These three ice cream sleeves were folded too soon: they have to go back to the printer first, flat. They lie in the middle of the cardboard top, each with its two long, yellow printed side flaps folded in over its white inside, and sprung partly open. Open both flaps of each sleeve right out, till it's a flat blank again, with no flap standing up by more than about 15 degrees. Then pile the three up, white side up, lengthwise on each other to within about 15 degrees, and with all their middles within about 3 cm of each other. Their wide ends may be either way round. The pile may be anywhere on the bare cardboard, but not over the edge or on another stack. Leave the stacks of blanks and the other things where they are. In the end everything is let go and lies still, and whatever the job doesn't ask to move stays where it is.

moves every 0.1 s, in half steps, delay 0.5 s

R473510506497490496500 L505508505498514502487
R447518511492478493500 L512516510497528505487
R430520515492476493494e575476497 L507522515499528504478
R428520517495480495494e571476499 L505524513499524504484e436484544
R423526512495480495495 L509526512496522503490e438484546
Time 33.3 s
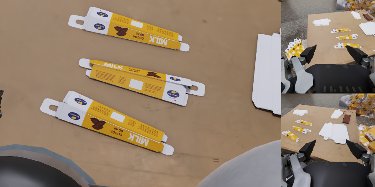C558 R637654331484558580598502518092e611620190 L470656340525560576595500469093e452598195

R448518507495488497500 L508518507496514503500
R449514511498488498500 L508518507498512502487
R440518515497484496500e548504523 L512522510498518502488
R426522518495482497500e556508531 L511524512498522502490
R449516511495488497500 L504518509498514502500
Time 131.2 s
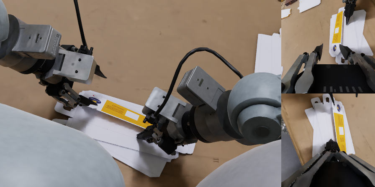C558 R537710350458588522543499590000e640587331 L519702370566573514483534408053e424598299

R507512484 L496530493
R507512484 L494518491
R505512485 L496512489
R507512484 L498496488
R507512484 L498484488
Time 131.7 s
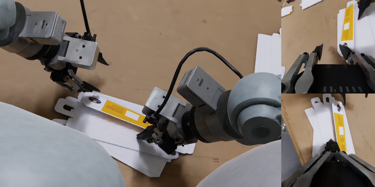C558 R537710350458588522543499590000e640587331 L520707376566573515483534408053e427602302

R507512484 L498484490
R505512485 L498486492
R507512484 L496490491
R507512484 L494488491
R505512485 L494490491
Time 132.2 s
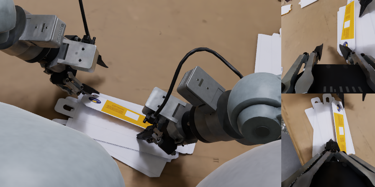C558 R537710350458588522543499590000e640587331 L519707376566574515483534407053e428603302

R507512484 L496492491
R507512484 L496492491
R507512484 L496490491
R505512485 L494494491
R507512484 L496500493
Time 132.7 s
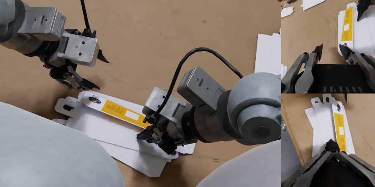C558 R537710350458588522543499590000e640587331 L519703376566573515483534408053e426601301

R507512484 L496504491
R505512485 L496504491
R507512484 L498504490
R507512484 L498504490
R505512485 L498504492
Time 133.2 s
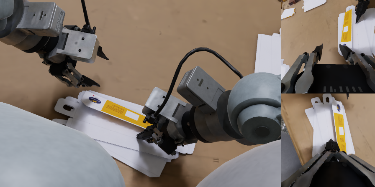C558 R537710350458588522543499590000e640587331 L519700376566573515483534408053e425600301

R507512484 L497504495
R507512484 L499504496
R505512485 L499504496
R507512484
R507512484
R507512484
R507512484
R507512484 L501496494500504500500
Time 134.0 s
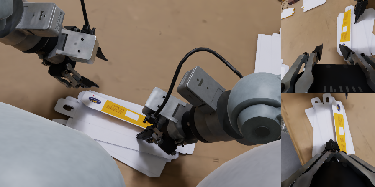C558 R537710350458588522543499590000e640587331 L519701375566574514482533407053e425599301

R505512485 L501492485500506498500
R507512484 L499492476500506498500
R507512484 L499494467500508500500
R505512485 L504502460500508500500
R507512484 L506504460502508500500
R507512484 L504512462500508500500
R505512485 L503516465500508498500
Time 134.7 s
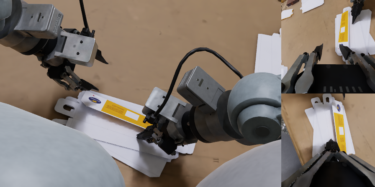C558 R537710350458588522543499590000e640587331 L518700372567573512480533408053e425599300

R507512484 L503518477500508498500
R507512484 L499522486500508500500
R507512484 L501522504
R505512485 L504524509
R507512484 L506516517
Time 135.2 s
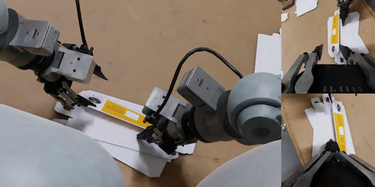C558 R537710350458588522543499590000e640587331 L519702363568573507474533409053e423598298

R507512484 L506508521e513520505
R507512484 L506502517e509514502
R507512484 L505496513
R505512485 L504494509
R505512485 L507488513
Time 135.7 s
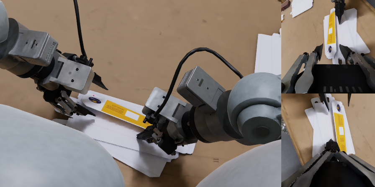C558 R537710350458588522543499590000e640587331 L519707363568573505471533410053e425601299

R507512484 L508486517
R507512484 L506484519
R507512484 L506482519
R507512484 L505488515
R507512484 L504492509
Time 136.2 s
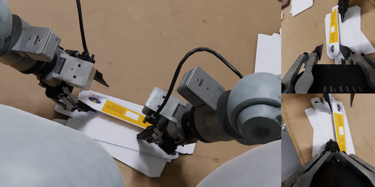C558 R537710350458588522543499590000e640587331 L520707365568573505471533410053e426602300

R505512485 L503496505
R505512485 L503498504
R507512484 L503498505
R507512484 L503498505
R507512484 L501498504
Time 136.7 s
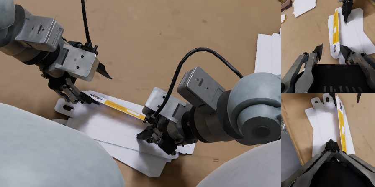C558 R537710350458588522543499590000e640587331 L520704368568573505471533410053e427602301

R507512484
R505512485
R507512484
R507512484 L502494510
R507512484 L506488517
R507512484 L510488527
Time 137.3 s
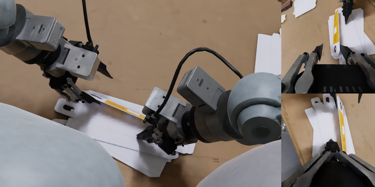C558 R537710350458588522543499590000e640587331 L521704368568573505471533410053e427602301

R507512484 L510492529
R507512484 L510506530
R507512484 L511516532
R505512485 L507524523
R507512484 L501528516
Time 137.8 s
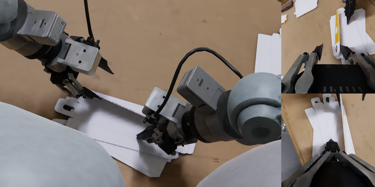C558 R537710350458588522543499590000e640587331 L522703371568573505471533410053e428603303

R507512484 L497528507
R507512484 L500528498
R507512484 L499520494
R507512484 L500510492
R507512484 L501492494
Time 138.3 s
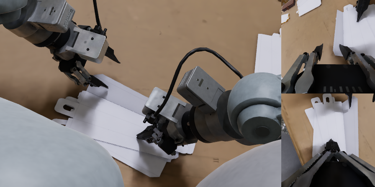C558 R537710350458588522543499590000e640587331 L524706378568573506471534410053e433605307

R507512484 L501480494
R507512484 L502480498486500503482
R507512484 L504488501475500505482
R507512484 L508492509473500508469e538514537
R507512484 L504498507473500508478e542514536
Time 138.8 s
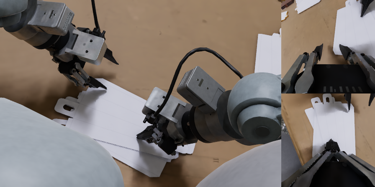C558 R537710350458588522543499590000e640587331 L524708379568573506471534410053e435607309

R507512484 L504496507471500508468
R507512484 L502496508471500508478
R507512484 L499500506483498506488
R507512484 L495506503495498503500
R507512484 L495506495
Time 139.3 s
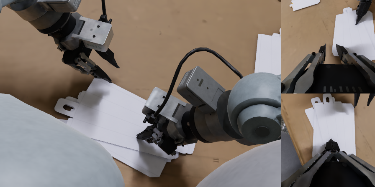C558 R537710350458588522543499590000e640587331 L525705378564576490469514406022e440607314

R507512484 L499504496
R507512484 L499504496
R507512484 L499504496
R507512484 L501502496
R507512484
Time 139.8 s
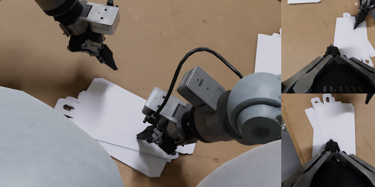C558 R537710350458588522543499590000e640587331 L525704380562576481470501405000e447608320

R507512484
R505498485 L504512497
R505484485 L507524496
R516462487496500499514 L507532496
R523444501500502500507 L506532499
R540442504500504500524 L502524502
R551448498500502500519 L498518500
R558452496500502500515 L496514501
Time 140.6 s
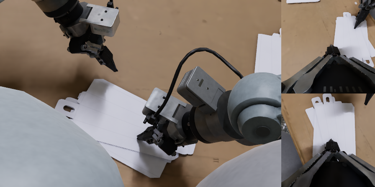C558 R537710347458589520543500590000e642585330 L526706379562576481469501405000e448609321

R562460495498502500527 L496512501
R566466494498502500523 L498508500
R571470497500502500517 L498506500
R568480494500502500519 L497504496
R564492495498504500515 L496504493
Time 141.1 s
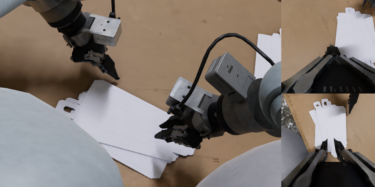C558 R547697347459589521545500589024e651576326 L527711379562576481469501405000e451611321

R538500496498504498510 L493502485
R515500501 L490502482
L490500480
L492500481
L492500483
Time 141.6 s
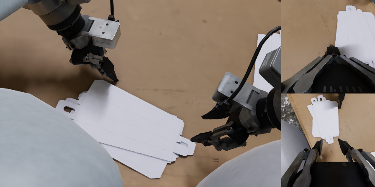C558 R563691346459589521546501589056e663568317 L527712378562576481469501405000e450611321

L492500483
Re495490505 L494500489
Re495490505 L495500497
L499494504
L500488508
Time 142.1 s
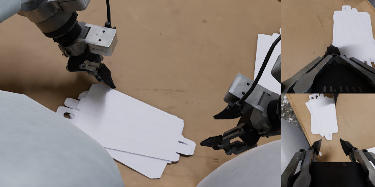C558 R565691346459589521547501588059e665566315 L526712374562576481469501405000e447611318

L498482511
L496480509
L493482508
L494484509
L496484509
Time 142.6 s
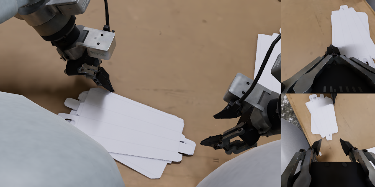C558 R565691346460589521547501588059e665566316 L525712373562576480469501405000e445611317

Re493490508 L495484507
Re493488508 L495484507
L497488507
L497492507
L497494505
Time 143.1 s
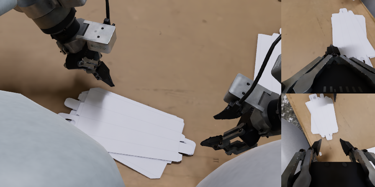C558 R565691346459589521548501588059e664565316 L525708374561576480469500405000e444609318

L497496505
L498498502
hold
hold
L484478493500496500515
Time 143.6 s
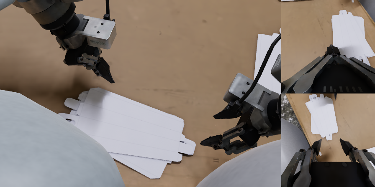C558 R565691346459589521547501588059e664564317 L524706374561576480469501405000e444608317

L470458486500492498515
L441444473500490498528
L426442458500490498520
L426452460500492498528
L446466466500496498519
L466476472502498498513
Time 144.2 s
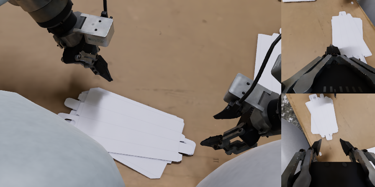C558 R565691346460589521547501588059e664564317 L521702374562576483472501404010e439606314

L469482478500498498500
L478488484
L481494488500498498516e487498478
L483496487500496498515e487498476
L481498488500496500512
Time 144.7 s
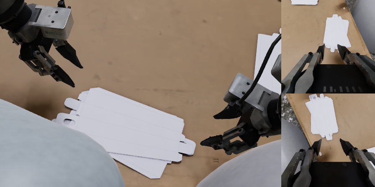C558 R565691346459589521547501588059e664564317 L505691366564575487479501402044e425597302

L488496492
L491496494
L491498494500498498500
L488498492
L486500493
